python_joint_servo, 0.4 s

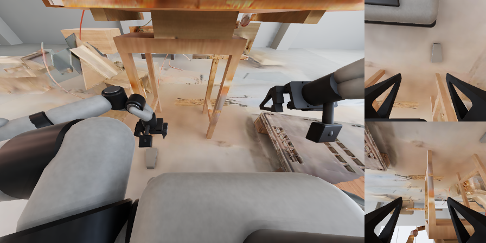R joints 51 89 119 -130 33 -68 -99, 326 -244 -229, 58 2 -81, -4 100 -1, 89. L joints -13 82 -9 -143 -14 -47 -90, 350 189 -434, -2 1 -100, -5 100 1, 89. Torso joints 42. Base. Camera 63 58 -35, 70 0 -71, 0 -100 1
right.servo_j([0.881, 1.552, 2.077, -2.265, 0.569, -1.179, -1.721])
right.gripper.move(0.089)
left.servo_j([-0.234, 1.428, -0.154, -2.490, -0.248, -0.817, -1.566])
left.gripper.move(0.089)
torso.move(0.042)
base.move(0.000, 0.000, 0.000)

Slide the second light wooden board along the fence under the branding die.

right.servo_j([1.003, 1.660, 2.203, -2.142, 0.575, -1.179, -1.724])
left.servo_j([-0.402, 1.489, -0.222, -2.492, -0.141, -0.812, -1.556])
torso.move(0.079)
